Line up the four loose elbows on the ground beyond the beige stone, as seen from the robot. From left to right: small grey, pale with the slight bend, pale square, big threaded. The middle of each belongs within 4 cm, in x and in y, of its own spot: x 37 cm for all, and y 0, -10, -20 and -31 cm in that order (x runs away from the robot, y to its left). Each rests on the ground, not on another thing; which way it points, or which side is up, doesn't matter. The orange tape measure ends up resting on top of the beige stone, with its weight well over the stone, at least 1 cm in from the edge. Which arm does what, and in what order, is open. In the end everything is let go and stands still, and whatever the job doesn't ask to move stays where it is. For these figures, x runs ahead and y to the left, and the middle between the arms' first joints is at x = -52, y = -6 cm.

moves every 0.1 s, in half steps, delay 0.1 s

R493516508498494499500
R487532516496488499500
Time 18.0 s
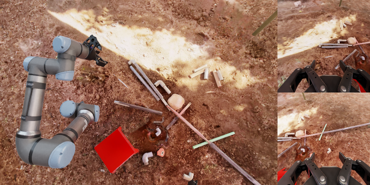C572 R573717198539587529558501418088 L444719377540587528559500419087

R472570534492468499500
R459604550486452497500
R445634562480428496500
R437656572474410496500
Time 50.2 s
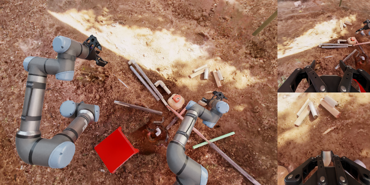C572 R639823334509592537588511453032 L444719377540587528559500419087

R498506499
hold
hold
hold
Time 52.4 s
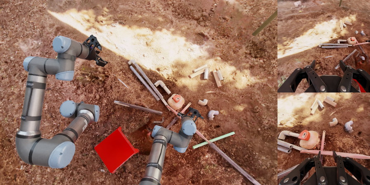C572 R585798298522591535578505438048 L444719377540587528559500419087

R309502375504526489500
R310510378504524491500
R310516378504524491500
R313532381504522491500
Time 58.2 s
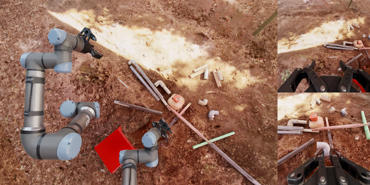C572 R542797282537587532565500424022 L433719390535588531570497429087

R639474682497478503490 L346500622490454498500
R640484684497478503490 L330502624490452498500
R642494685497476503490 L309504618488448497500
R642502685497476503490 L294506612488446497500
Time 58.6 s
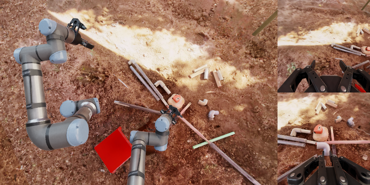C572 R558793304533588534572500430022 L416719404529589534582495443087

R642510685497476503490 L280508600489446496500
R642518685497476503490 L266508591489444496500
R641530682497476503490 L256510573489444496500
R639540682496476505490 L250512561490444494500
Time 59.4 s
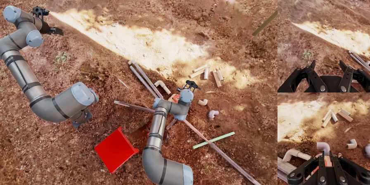C572 R589798346524590537583500445022 L364721423517592536598488483087

R582636608497486501490 L269518482492452493500
R562636578497488501490 L281516472494454493500
R540618550499492502490 L301516464494458493500
R526600532 L319516458496462494500
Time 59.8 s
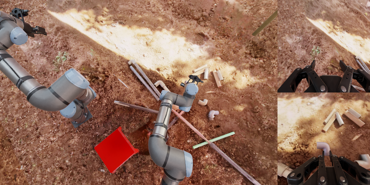C572 R601815363521590537587500451022 L333723422512592536599485507087

R516576519 L345514458496468494500
R511556511 L366514458498472495500
R508538507 L397510466497480497500
R505524504 L422508474499484497500
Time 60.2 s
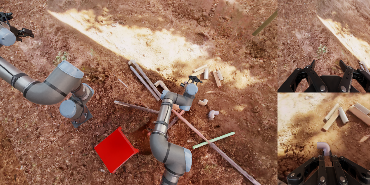C572 R603825366520591537588500453022 L313725418509593536596483521087

R504514501500500500520 L451504483498490499500
R504508500500500500520 L470502488498494499500
R503504499500500500520 L485500494
R503502499500500500520 L493500497
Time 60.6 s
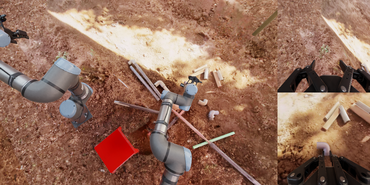C572 R603827367520591537588500453022 L306726415508593536595482526087

R503502499500500500516 L496500499
hold
hold
hold
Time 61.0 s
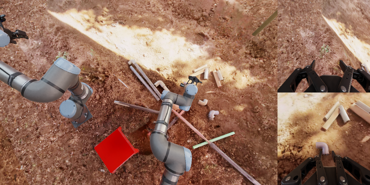C572 R604827367520591537588500453042 L305726415508593536595482526087

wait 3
R499482497
R498464495
R490422487
R484382481
R460346465
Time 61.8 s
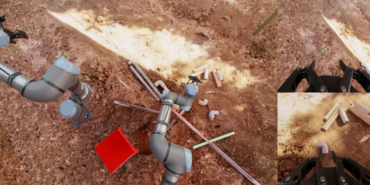C572 R604823366520591537588500453042 L305726415508593536595482527087

R437320453
R396326437496494500500
R365338423490490498500
R332376412484480498505
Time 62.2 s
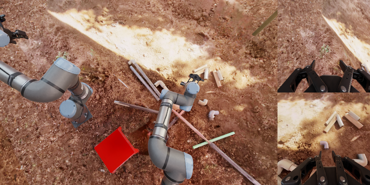C572 R597804361519591537588500453042 L305726415508593536595482527087

R309410405477474497505
R294446401471466497507
R286472400467462498507
R279488400464456499506
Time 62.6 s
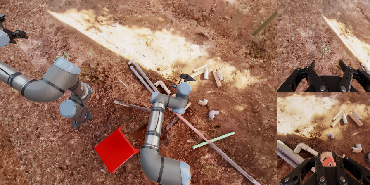C572 R575792351517594531593496462047 L305726415508593536595482527087

R277498399460454499505
R277502399458450498506
R277502399456448498505
R278504397456446498506
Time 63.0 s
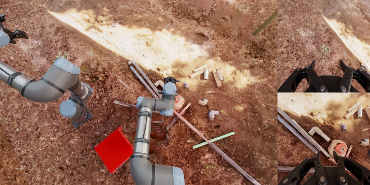C572 R549792339512598518598491482052 L305726415508593536595482526087

R278504397454444497505
R278504397454444497506
R278504397454444497505
R278502397454444497506
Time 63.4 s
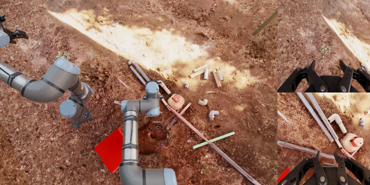C572 R522793327511599502599489506057 L305726415508593536595482526087

R280502398454446497505
R280502398456448498506
R280504398458450498505
R282508394462454498506
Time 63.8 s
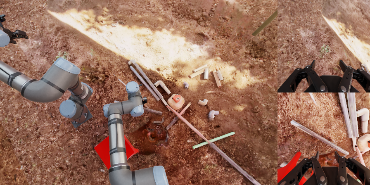C572 R495793316513598486595491530062 L305726415508593536595482526087

R283512391464458499505
R295520387468462498506
R307530383473468498505
R328536385475476497500
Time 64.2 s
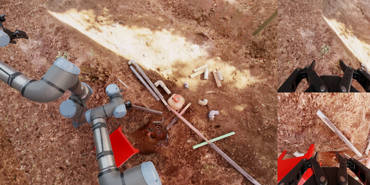C572 R469795303518595474588497548067 L305726415508593536595482526087

R347542386481482495500
R366546387480486490500
R377550387481490488500
R388556385480490486500
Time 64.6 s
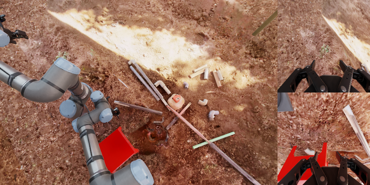C572 R450800290522592467583500555070 L305726415508593536595482526087

R396564383478490485500
R404568383478492485500
R411570383480492486500
R426562400484494487500
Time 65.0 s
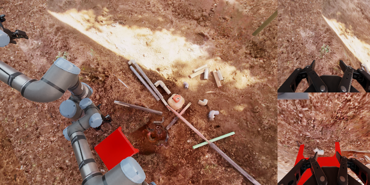C572 R437807276529587460581500559070 L305726415508593536595482526087

R439552416488494491500
R459536441491496494500
R476522463495498496500
R487512478
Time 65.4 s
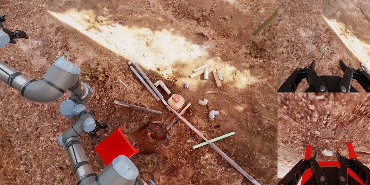C572 R430813267533584456580500560070 L305726415508593536595482526087

R494506489
R498504493
R500502496
hold
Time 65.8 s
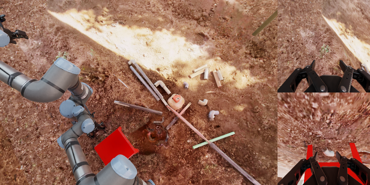C572 R428815264534583455580500561070 L305726415508593536595482526087

hold
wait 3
R500498506507518494500
R497496512512534485500
R496494520518558477500
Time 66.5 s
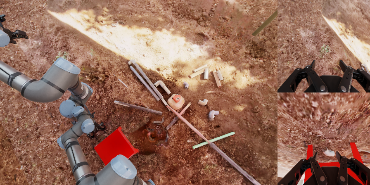C572 R428815264534583455580500560070 L305726415508593536595482526087

R496492526523574468500
R497492529527592459500
R499494530531604454500
R502494529535618445500
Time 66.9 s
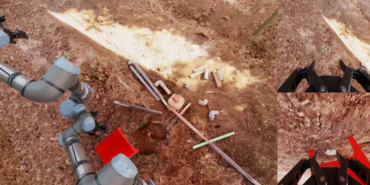C572 R428814266531583453593484534070 L305726415508593536595482526087

R505496526537628439500
R508498523540640432500
R511498521540650426500
R512500518541656419500
